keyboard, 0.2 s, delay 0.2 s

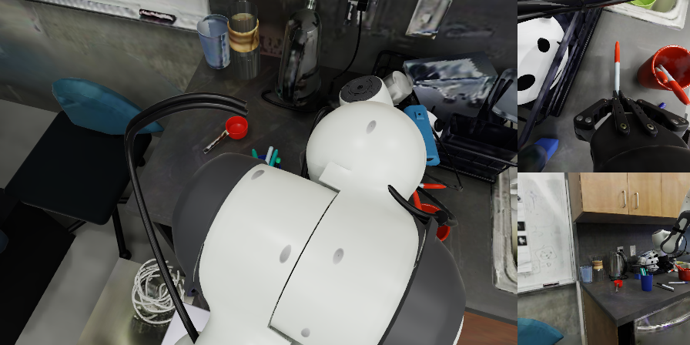R 298 776 421, 41 91 -4, -6 -1 -100, 9. Camera 836, -2 86 50, 100 2 0

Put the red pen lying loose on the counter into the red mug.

> f1 x9
